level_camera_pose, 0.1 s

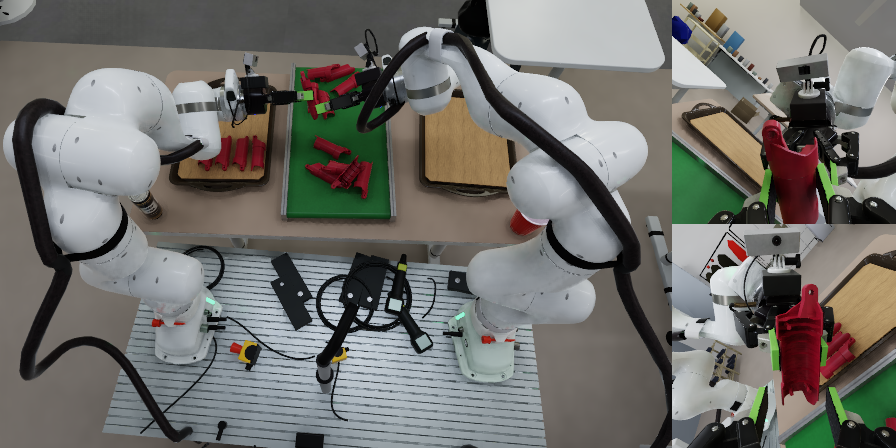R -22 855 729, -94 34 -7, 20 71 68, 58. L -57 841 756, 100 -6 5, -1 -75 -66, 39. Camera 1085, 1 91 42, 100 -1 0
R495714432406534493520571568058 L486710439600494505499425434039

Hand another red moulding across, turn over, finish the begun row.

R499712432407535493521570568057 L479712438600501504503422437000
